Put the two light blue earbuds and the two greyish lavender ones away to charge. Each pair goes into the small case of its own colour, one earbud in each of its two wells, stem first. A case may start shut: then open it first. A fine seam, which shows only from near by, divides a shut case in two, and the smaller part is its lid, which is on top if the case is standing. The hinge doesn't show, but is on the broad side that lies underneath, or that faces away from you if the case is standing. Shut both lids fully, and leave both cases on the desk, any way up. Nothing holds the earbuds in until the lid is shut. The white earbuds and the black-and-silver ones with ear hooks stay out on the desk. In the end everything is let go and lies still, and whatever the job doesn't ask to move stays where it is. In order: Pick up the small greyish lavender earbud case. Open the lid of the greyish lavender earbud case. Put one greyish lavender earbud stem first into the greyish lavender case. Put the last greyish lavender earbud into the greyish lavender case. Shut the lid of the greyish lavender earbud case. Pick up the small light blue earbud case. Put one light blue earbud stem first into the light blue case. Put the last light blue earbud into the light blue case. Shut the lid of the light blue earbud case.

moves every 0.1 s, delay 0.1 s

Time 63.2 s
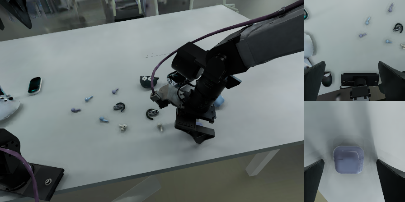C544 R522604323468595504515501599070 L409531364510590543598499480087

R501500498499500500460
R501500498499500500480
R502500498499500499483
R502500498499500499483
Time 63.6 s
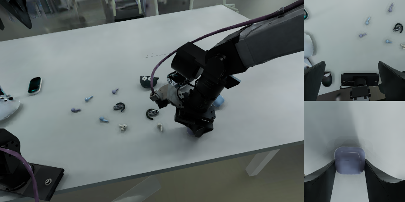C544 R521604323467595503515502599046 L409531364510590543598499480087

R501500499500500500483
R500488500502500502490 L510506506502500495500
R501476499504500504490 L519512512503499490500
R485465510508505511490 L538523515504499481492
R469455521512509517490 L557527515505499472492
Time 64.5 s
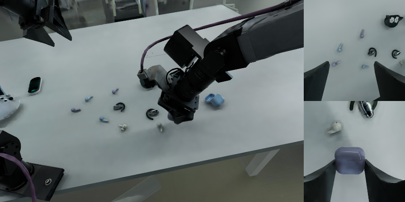C544 R500591335443578525531492595046 L432551375542573554591465476071

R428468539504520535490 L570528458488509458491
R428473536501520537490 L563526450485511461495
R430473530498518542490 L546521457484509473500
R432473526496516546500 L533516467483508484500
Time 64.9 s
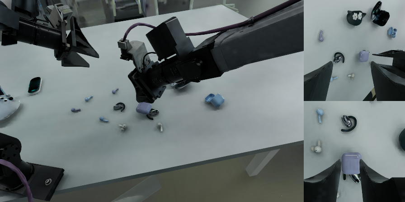C544 R474583347420545541547502588028 L451565364570558543571434474063

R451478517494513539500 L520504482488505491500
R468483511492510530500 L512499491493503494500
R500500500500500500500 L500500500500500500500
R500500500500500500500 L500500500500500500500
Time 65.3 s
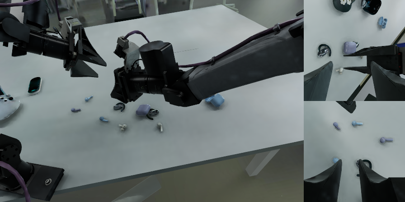C544 R461585349413523544549522584028 L454567361573558536567429478063

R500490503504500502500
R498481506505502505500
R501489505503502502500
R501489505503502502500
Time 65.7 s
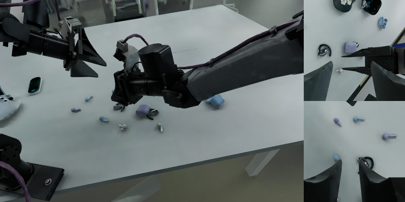C544 R461585348413523543548521585028 L454567361573558537567429478063

R501489506503502502500
R505493507502502497506 L494497501501498499500
R508497508501503492506 L486494502503495499500
R516501510500503483516 L482491502504493499500
R521493513502502479513 L480487503506492498500
R529483514504500477521 L487489503505495499500
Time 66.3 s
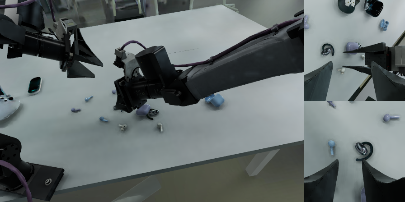C544 R466595346420546539551519584046 L450566361571557542568429480063

R534475514505499476514 L493493502503497499500
R536465512506497478518 L497496501
R538459513507497481511 L497496501
R534458514508497486512 L498495501
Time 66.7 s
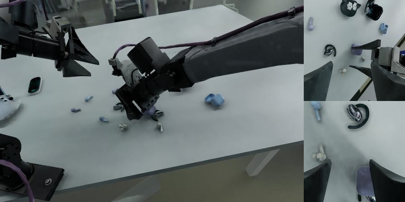C544 R477599341438573529550508586069 L448566362570556544568429481063

R529459513508497489507 L498495501
R517460515508499496500 L499495501
R508462517509500501500 L499497500
R504463517508501503500
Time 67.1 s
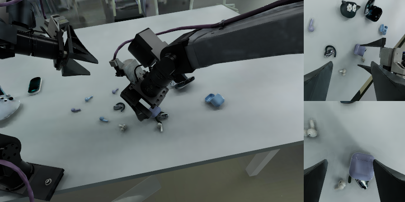C544 R484597341446580527547503588076 L448564362570555545568430480063

R504464516508502503500
R504464516507502504500
R504465516507502504500
R503468514506502504500
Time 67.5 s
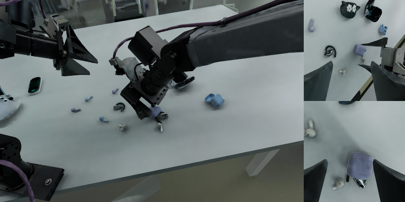C544 R484594342445579529548501588076 L448564362570555546568430480063

R501479509504501502500
R500493502
R501505498
R501508497
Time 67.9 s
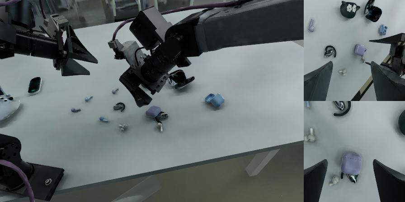C544 R484586345443575533549498587076 L448564362570555546568430480063

R500508497
R501507498
R501507498
R500507498
R500507498
R500507498
R501506499
R504510497498503498500
R508514495497506497500
R513519493495509495500
R517522491493512495500
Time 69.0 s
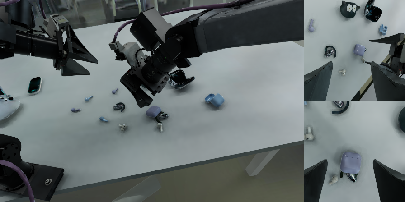C544 R486589345447577534551498586076 L448564362570555546568430480063

R516520490493513495500
R516519489494514495500
R510516492496511496500
R505515493497507497500
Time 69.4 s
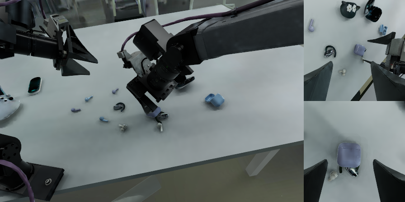C544 R491595343455582535561499579076 L448564362570555546568430480063

R501515495497504498500
R500519495497503497500
R499523495497502497500
R498526495496501497500
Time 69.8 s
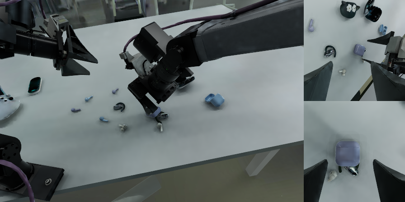C544 R492596344457583536563499577076 L448564362570555545568429480063

R497524495497501497500
R496521496497501498500
R495514497
R495510497
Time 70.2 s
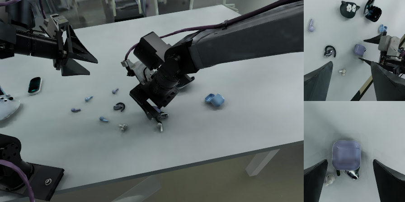C544 R492602343460585534564500577076 L448564362570555545568429480063

R494506498
R494505498
R494505498
R494505498
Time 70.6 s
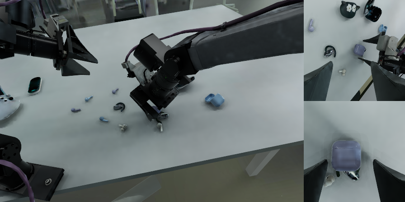C544 R492602343460585534564500577076 L448564362570555545568429480063

R495505498
R497503499
hold
hold
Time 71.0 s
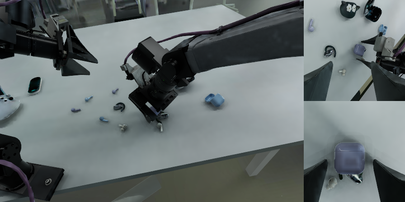C544 R491604342460585533564500577076 L448564362570555545568429480063

hold
hold
hold
R500500500500500500460
R500500500500500500460
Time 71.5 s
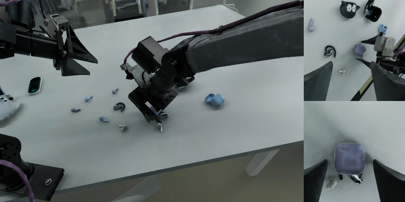C544 R491603342460585533564500577059 L448564362570555545568429480063

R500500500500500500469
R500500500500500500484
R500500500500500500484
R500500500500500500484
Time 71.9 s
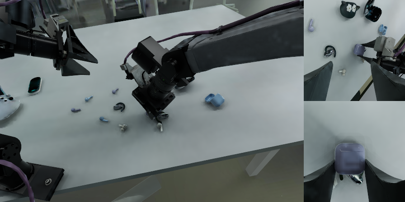C544 R491603342460585533564500577046 L448564362570555545568429480063

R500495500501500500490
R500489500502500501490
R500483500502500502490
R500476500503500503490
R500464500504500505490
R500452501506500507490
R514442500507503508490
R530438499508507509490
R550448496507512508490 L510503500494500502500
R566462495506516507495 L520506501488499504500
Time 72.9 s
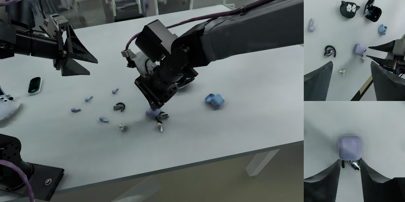C544 R495588341454579541566500575029 L448564361570555545568429481063

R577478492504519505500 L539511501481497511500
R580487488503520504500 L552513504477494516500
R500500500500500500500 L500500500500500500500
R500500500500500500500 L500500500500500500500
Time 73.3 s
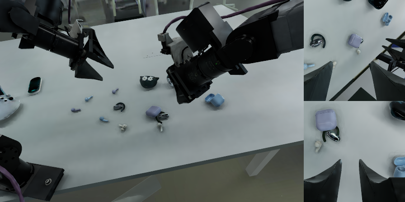C544 R514583339459576551578500563028 L461569358566569529573432493063

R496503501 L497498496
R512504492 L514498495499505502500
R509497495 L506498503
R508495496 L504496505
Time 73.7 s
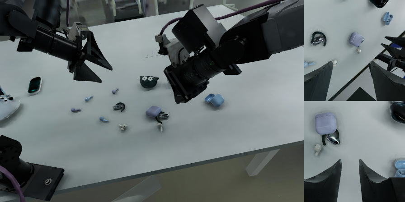C544 R511586340458576550577500564028 L458569356567568530573432493063

R508495496 L504496505
R501493497500498500508 L499494507502499501500
R493490499500497500508 L492493508503497500500
R483486502500494500519 L486494507504495500500
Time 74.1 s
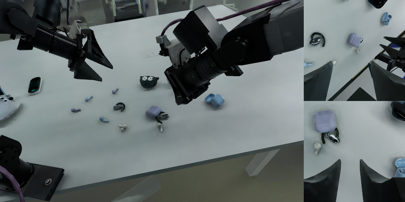C544 R513586339459577549577500564036 L459568357567568530573432493063

R473481505501493501514 L483492507504494500500
R466486504501491500521 L487494504504495500500
R465496499498490498514 L491498501502497501500
R468506497497490497518 L494502499
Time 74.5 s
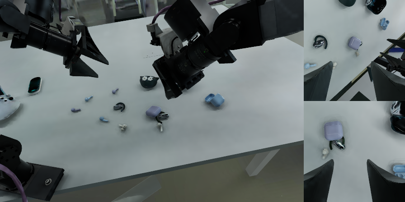C544 R505579341456576548573499568062 L456565359566566535572431493063

R469508499497490497510 L495503499
R474514499496491496507 L495503500
R477520498496492495500 L495503500
R482524497496493495500 L495503499
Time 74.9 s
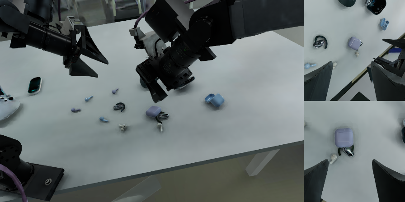C544 R497581341456579542568499573073 L455565359566566536572431494063

R485524497496494496500 L496503498
R489517497497496497500 L498503499
R492510498498497498500 L499502500
R493505498499497499500
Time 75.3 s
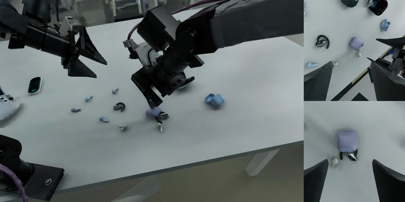C544 R496587341458582539567499575073 L454566359565567536573432495063

R493504498499497500500
R494506497499497499500
R494506497499497499500
R495506497
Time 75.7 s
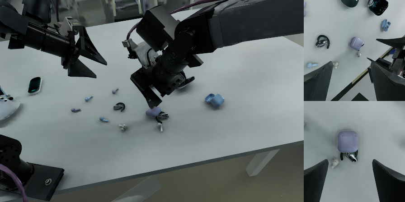C544 R495586341457582538566499575073 L454566359565567536573432495063

R497504498
R499502499
hold
hold
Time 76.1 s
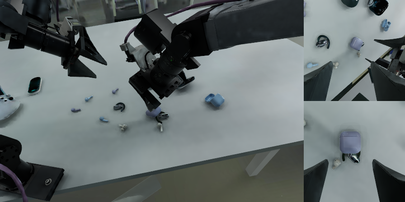C544 R494588340457582537564499577073 L454566359565567536573432494063

hold
R497504503
R494510504499501500500
R492516505
R492520505498501499500
R494519503498501499500
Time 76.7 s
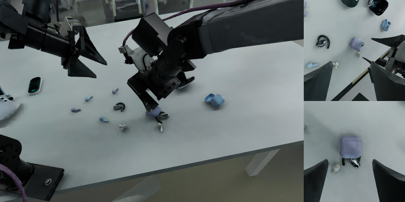C544 R492592342458583536564499577073 L454566359565567536573432494063

R495516503498501499500
R496513502
R496512501499501499500
R497513500
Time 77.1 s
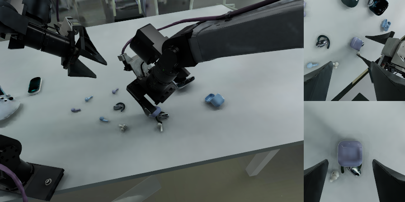C544 R491597343459584535564499577073 L454566359565567536573432494063

R497513501498501499500
R499513501
R499511502
R500508501
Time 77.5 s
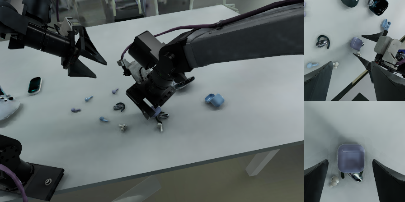C544 R490601343460585534564499577073 L454566359565567536573432494063

R500505501
R500503501
R500502501
R500502501
R500502501
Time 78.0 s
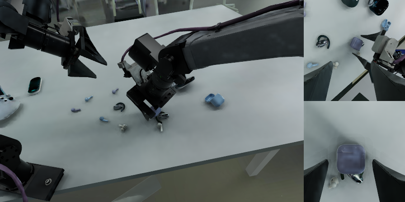C544 R490601343460585534564499577073 L454566359565567536573432494063

R501502501
R501503500
R502503500
R502503500
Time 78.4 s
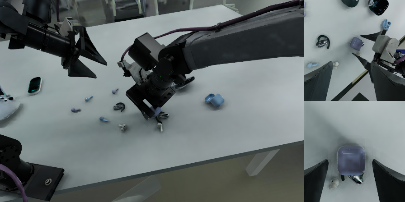C544 R489601343460585534564500576073 L454566359565567536573432494063

R502503499
R503503499
R502503500
R504506498499500498500
R505509497498500497500
R505508497498500497493
R504507498498500497493
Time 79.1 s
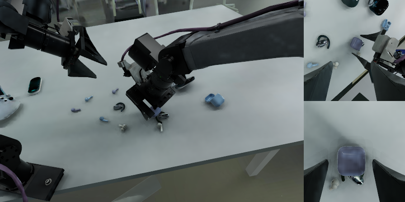C544 R490602343460585534565500576071 L454566359565567536573432494063

R504504498499500498495
R502501499
hold
R502499500
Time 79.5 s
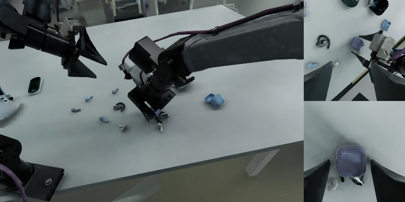C544 R490603342461586533565500576067 L454566359565567536573432494063

R502499500500500499493
R502499500500500499493
hold
hold
hold
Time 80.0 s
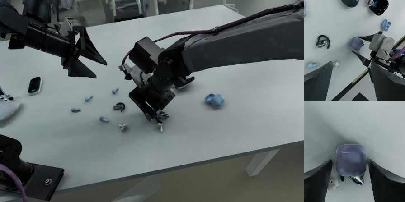C544 R491604342462587532565500576060 L454566359565567536573432494063

R500498501
R499498501500500501462
R499498501500500501462
R499498501501500501478
R499498500501500500478
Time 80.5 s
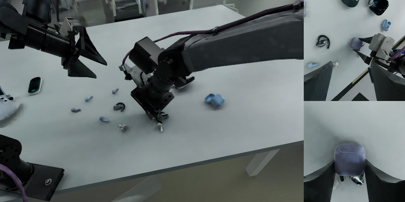C544 R491604342462587532565500576046 L454566359565567536573432494063

R499499500501500500478
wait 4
R500496500
R499493500501500501490
R499490500
R500488500501500502490
R499488501
R500489500
R499489500
R499489500
R500488500
R500488500
R500489500
R499489501
R498490502
R498492502
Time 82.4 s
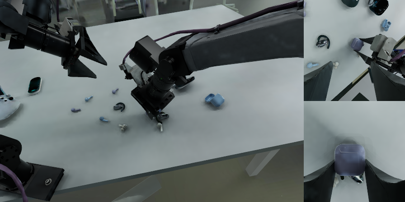C544 R491602342461586533565500576046 L454566359565567536573432494063

R499495502
R499498501
R499498501
R499498501
R499498501
R499498501
R499498501
R499498501
R499498501
R499498501
hold
R499488501502500502490
R498478501503500503490
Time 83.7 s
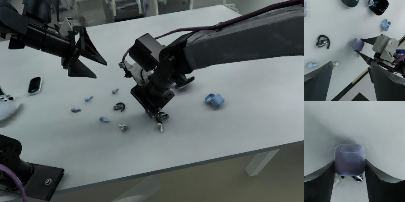C544 R491601342461586533565500576046 L454566359565567536573432494063

R500467501504500505490
R503462501504500506490
R521467498503504504490
R538477496502508503490
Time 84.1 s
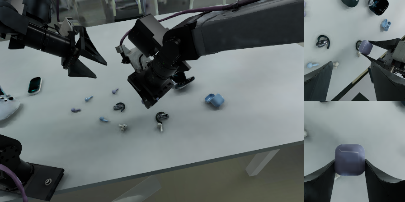C544 R490586343454580539565500576046 L454566359565567536573432494063

R557491494500513501490
R568500494499516500490
R573508490498518499490 L511504499496499503500
R572512486498518499490 L522507498491499506500
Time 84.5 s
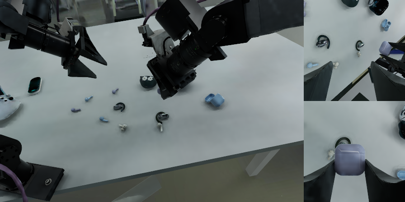C544 R509579340456577546574502567046 L455567359565567536573432495063

R570517481498518500490 L542513495485496515500
R569520479499517500490 L557513497485493521500
R568525475498517500490 L564516493490490526500
R567529473498517499490 L563521491495487528500
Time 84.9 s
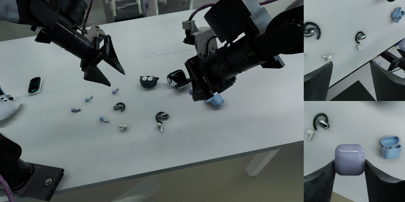C544 R530579333461574555584503554046 L472574351550585516586449504063

R560536474496516498490 L559522485502486529500
R553542476495514496490 L557522482508486528500
R536550483492510493490 L545525486511487524500
R524554487489507490490 L534529493512488520500
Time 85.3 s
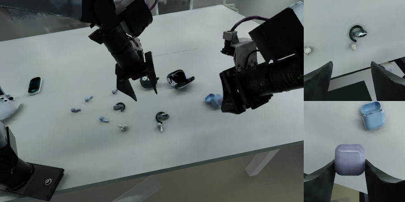C544 R545586326469575558590504543046 L492584339521597514597478506063

R514553492488505490490 L517529504510490515500
R513556492486504489490 L507526510507492511500
R512547493488503490490 L503513512506494506500
R510536495491502492490 L503502511506496503500
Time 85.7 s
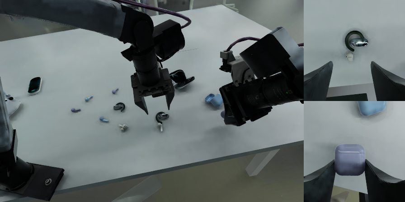C544 R547597324475582552591502541046 L495595338506598517599492512063

R508525497495502495490 L505495509506497501500
R507520498496502496490 L505494508506498500500
R507518499496502496490 L504495507505498500500
R508518498496502496490 L503496506505498501500
